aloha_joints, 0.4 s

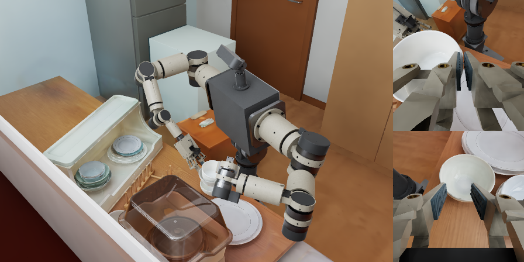R joints 7 92 138 80 -17 25 -97, 286 34 90, -32 63 -71, 87 48 4, 35. L joints -27 46 7 -95 35 -79 -92, 294 221 224, -39 -60 -70, -73 66 -16, 5. Base. Head -8 56. Camera 999 1241 1271, -40 -72 -56, -87 49 0
[-0.472, 0.809, 0.131, -1.663, 0.604, -1.373, -1.600, 0.07, 0.128, 1.601, 2.412, 1.403, -0.296, 0.433, -1.694, 0.46, 0.000, 0.000, 0.000, -0.138, 0.977]

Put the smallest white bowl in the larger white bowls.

[-0.472, 0.809, 0.131, -1.663, 0.604, -1.373, -1.600, 0.00, 0.121, 1.618, 2.420, 1.421, -0.315, 0.423, -1.718, 0.47, 0.000, 0.000, 0.000, -0.135, 0.976]
